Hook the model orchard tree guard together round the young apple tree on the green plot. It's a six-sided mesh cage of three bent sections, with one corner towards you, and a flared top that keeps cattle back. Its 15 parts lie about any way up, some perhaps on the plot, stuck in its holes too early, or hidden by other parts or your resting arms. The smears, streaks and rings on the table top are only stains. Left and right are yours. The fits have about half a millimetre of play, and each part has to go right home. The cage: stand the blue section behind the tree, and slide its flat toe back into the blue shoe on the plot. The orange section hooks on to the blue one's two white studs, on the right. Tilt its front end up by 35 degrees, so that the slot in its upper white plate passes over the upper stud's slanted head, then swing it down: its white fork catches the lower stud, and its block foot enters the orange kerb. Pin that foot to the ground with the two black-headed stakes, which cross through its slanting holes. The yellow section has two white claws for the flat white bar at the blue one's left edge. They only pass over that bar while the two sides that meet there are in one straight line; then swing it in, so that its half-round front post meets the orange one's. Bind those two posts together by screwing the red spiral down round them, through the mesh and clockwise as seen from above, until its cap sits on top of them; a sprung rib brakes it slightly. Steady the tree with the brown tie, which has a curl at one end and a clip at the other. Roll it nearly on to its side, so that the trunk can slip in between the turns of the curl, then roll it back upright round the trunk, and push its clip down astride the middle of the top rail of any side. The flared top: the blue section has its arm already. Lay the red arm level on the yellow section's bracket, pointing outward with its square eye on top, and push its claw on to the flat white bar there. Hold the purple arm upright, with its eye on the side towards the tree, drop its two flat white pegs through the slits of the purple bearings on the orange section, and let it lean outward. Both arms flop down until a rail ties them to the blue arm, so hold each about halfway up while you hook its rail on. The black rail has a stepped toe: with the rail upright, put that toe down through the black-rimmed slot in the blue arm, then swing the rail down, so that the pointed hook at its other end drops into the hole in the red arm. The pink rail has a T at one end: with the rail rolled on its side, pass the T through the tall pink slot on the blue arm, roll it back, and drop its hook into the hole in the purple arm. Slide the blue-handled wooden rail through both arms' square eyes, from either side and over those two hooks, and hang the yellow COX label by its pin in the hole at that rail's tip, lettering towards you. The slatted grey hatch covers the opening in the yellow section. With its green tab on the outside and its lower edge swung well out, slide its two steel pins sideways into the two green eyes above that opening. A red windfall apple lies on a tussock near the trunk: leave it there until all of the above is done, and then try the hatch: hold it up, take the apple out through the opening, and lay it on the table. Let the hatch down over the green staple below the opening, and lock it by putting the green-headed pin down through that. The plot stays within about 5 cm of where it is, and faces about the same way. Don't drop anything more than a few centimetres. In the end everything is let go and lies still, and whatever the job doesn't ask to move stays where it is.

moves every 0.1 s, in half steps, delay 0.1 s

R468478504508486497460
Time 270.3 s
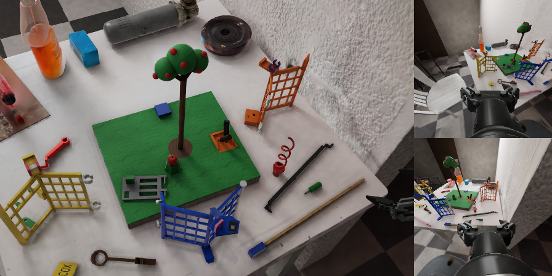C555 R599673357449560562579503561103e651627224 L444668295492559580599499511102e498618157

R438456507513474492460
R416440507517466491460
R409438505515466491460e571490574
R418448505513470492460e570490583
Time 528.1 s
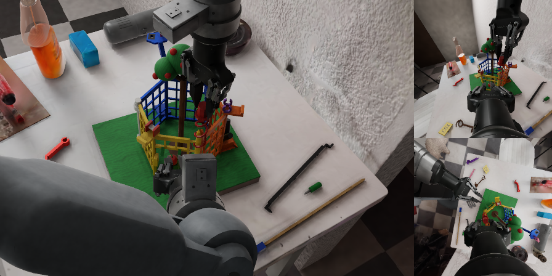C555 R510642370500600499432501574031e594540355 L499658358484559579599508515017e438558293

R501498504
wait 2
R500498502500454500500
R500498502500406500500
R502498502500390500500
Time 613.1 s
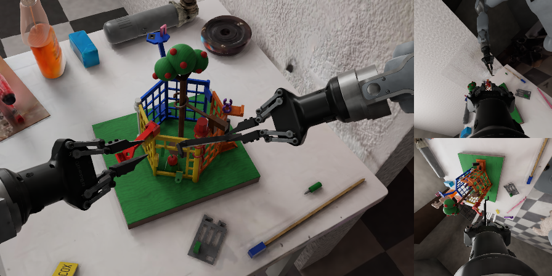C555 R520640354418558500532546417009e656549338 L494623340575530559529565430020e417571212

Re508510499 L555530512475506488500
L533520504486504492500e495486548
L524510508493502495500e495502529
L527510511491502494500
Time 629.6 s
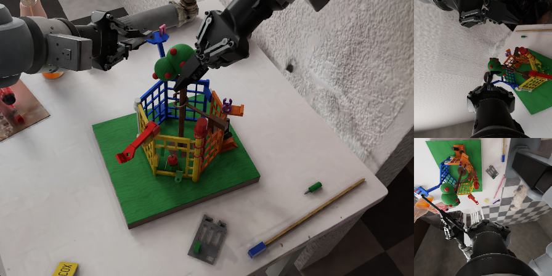C555 R499616356438569462538484409000e626542352 L485631400555546570495585447009e425553270

R498508476465514507500 L502534477530500496492
R498508480464514505500 L500534480530500496492
R497508482464516503500 L501534482529500495492
R497510484464516503500 L499536484529498495492e487562496
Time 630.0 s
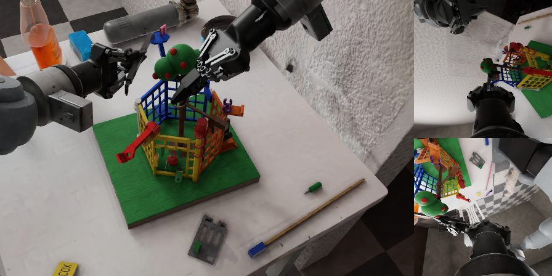C555 R497617352430554453529462412000e630549354 L485637397556528578497595469009e421563267

R497510482464514503500e516548511 L499538486530498496492
R497510482464514501500e516548509 L500538488530500496492
R496508480463514499500 L499524492516500499492
R496510480463514499500 L500512498
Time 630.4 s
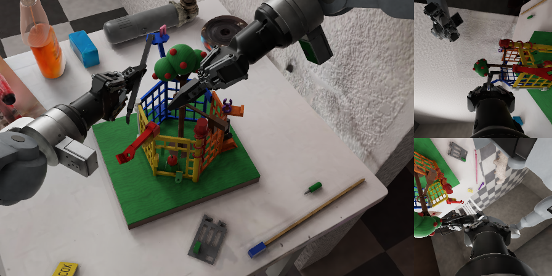C555 R496617349424540449520440423000e633557356 L485643395556511582499599488009e419572268

R496510480463514499500 L500504498
R497510482463514499500 L500504498
R499512482463512497500 L500504498
R499514482463512497500 L500504498e504490509
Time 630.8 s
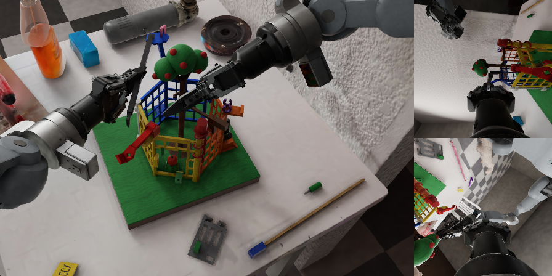C555 R495617346418525448512419442000e635564357 L485643395556511582498599488009e420573269

R499516482463512497500 L500504498e506488509
R503518481461512497500 L500504498
R506522487460512495500 L500504500
R508524488462512495500 L500504500
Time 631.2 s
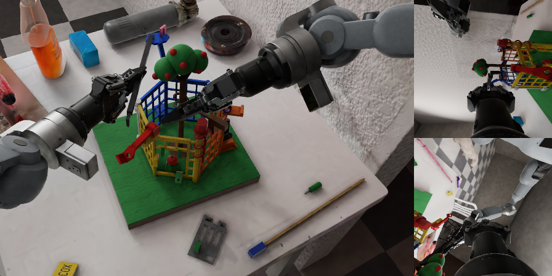C555 R495619344414513451507407463000e637569357 L485643395556511582498599488009e420572269

R508526490463512497500 L500504498
R510528490463510497500 L500504498
R511528492461512497500 L500504498
R511526494461512497500 L500504498
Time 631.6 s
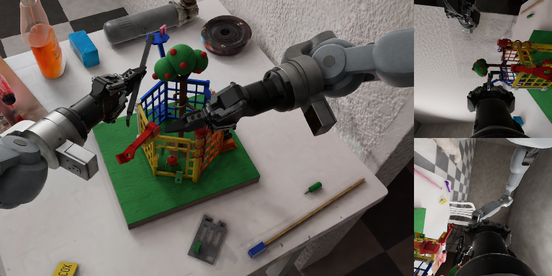C555 R496623344410502457504401488000e639575356 L485643395556511582498599488009e420572269

R513528492463512497500 L500504498
R511526492463512497500 L500504500e504492509
R510526490461512497500 L500504500e506490509
R510528490461512497500 L500504498
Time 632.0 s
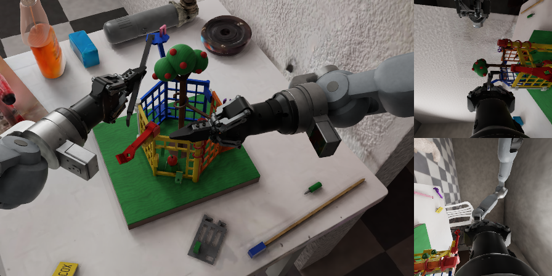C555 R498627344406491468503402519000e641581355 L485643395556511582498599488009e421571270

R510526490461512497500e517538491 L500504498
R508526490463512499500e516538489
R508522490463512499500
R508522490463514499500
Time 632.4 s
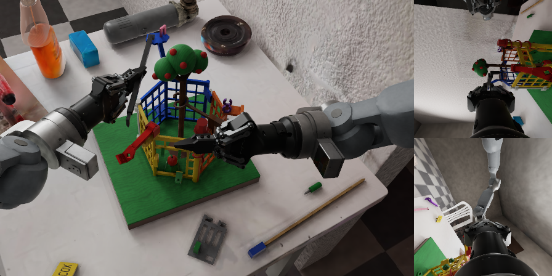C555 R499631344403486479504409541000e644586354 L485643395556511582498599488009e421571270

R508524490463514497500
R510526488461514497500
R508524488463516499500e516534485
R508526488463516499500e516536485
